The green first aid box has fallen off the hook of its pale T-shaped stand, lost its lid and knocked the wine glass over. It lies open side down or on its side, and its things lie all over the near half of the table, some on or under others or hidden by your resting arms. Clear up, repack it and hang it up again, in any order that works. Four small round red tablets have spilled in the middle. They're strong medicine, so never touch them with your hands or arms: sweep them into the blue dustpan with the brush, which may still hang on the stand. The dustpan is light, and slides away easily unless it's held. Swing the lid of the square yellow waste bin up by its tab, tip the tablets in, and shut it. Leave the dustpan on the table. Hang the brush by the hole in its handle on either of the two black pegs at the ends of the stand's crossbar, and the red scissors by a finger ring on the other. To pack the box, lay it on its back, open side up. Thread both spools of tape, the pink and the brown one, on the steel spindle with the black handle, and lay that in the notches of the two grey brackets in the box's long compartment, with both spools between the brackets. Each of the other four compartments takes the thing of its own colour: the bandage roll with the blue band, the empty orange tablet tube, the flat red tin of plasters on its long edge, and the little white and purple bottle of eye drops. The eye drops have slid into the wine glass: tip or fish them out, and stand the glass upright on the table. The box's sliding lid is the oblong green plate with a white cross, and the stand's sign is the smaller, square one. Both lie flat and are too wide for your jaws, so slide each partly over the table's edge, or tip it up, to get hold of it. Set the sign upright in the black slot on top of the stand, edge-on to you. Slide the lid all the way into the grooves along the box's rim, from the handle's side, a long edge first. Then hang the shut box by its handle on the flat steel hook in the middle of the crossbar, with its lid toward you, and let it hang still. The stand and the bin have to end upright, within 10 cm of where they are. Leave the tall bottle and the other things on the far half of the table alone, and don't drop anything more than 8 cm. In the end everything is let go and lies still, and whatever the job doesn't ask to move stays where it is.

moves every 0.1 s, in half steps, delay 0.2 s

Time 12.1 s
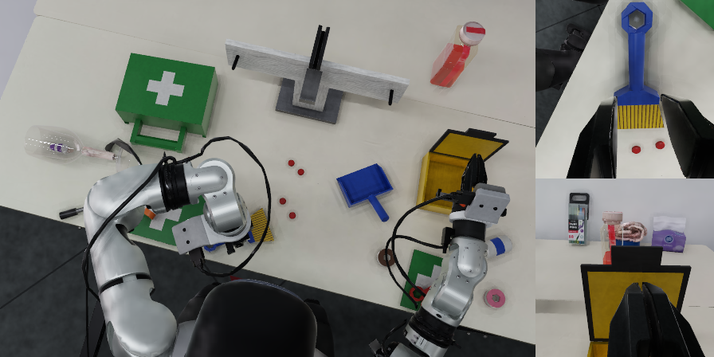C575 R582698310522499598598500478000e550707229 L483723285499600499467500595030e446673287

hold
L498518501499500498500
L498532501501500496500
L497540505
L500532506
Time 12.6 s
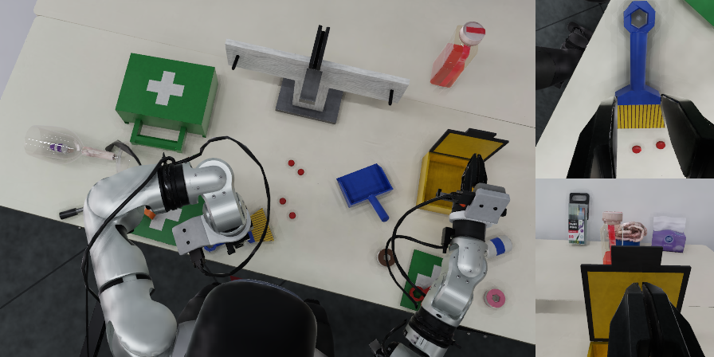C575 R582698310522499598598500478000e550707229 L483726285500600499466502594030e446675287

L502526506
L501522504
L501520502e498502499
L498520501e498498499
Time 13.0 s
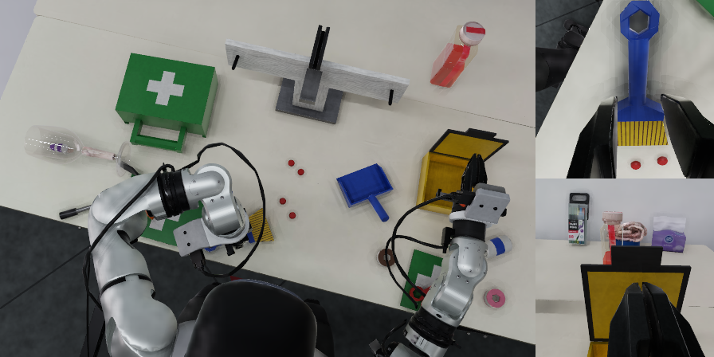C575 R582698310522499598598500478000e550707229 L483730285502600500466501594030e445680285

L496522501
L498522499
L498516499
L500508500500502500471
